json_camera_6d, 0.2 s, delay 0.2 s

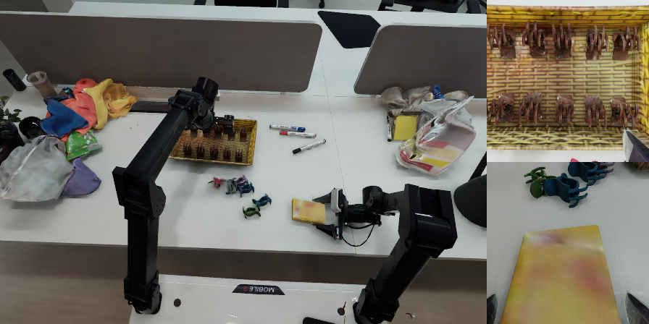R 233 163 944, -92 3 38, 20 -80 56, 87. L -110 -112 943, 5 10 99, 99 10 -6, 87. Camera 896, 1 -56 -83
{"right": {"position": [0.233, 0.163, 0.944], "rotation": [-0.321, -0.596, -0.736, 0.204, -0.802, 0.561], "gripper": 0.087}, "left": {"position": [-0.110, -0.112, 0.943], "rotation": [0.103, -0.990, 0.098, 0.994, 0.097, -0.055], "gripper": 0.087}}

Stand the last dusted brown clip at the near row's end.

{"right": {"position": [0.278, 0.149, 0.905], "rotation": [-0.321, -0.602, -0.731, 0.203, -0.798, 0.567], "gripper": 0.088}, "left": {"position": [-0.112, -0.113, 0.941], "rotation": [0.100, -0.990, 0.095, 0.994, 0.096, -0.049], "gripper": 0.088}}
